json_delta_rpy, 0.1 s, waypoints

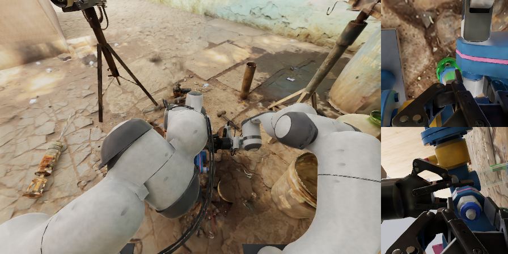R 557 -79 169, -1 100 1, -28 0 -96, 46. L 550 -12 164, -21 4 -98, -98 -3 21, 29. Camera 60 -12 919, 64 1 -76, 1 -100 -1

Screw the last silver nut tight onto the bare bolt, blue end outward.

{"right": {"position": {"x": -4.8, "y": 0.0, "z": -0.7}, "rotation": {"roll": 1.5, "pitch": -44.3, "yaw": 0.3}}, "left": {"position": {"x": -0.9, "y": -5.3, "z": 1.0}, "rotation": {"roll": 0.4, "pitch": 0.0, "yaw": -0.1}, "grip": 0.00}}
